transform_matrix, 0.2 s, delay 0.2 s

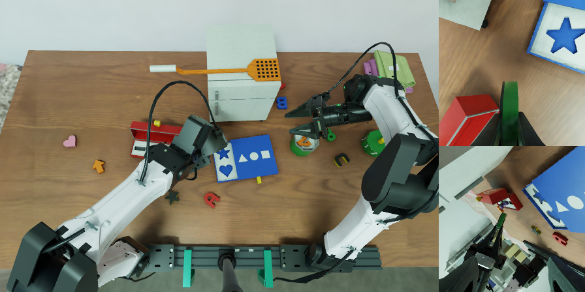R 367 -184 168, 5 86 -51, -59 -39 -71, 49. L 310 89 123, 49 -13 -86, -80 -45 -39, 12. Camera 67 33 794, 34 -1 -94, 0 -100 1
right matrix: 0.808 -0.588 0.045 0.367 -0.330 -0.388 0.860 -0.184 -0.488 -0.710 -0.508 0.168; gripper: 0.049
left matrix: 0.341 -0.802 0.491 0.310 -0.883 -0.452 -0.126 0.089 0.323 -0.390 -0.862 0.123; gripper: 0.012

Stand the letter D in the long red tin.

right matrix: 0.808 -0.588 0.045 0.367 -0.331 -0.389 0.860 -0.184 -0.488 -0.710 -0.508 0.168; gripper: 0.050
left matrix: -0.158 -0.940 0.303 0.312 -0.984 0.125 -0.125 0.161 0.079 -0.318 -0.945 0.125; gripper: 0.005
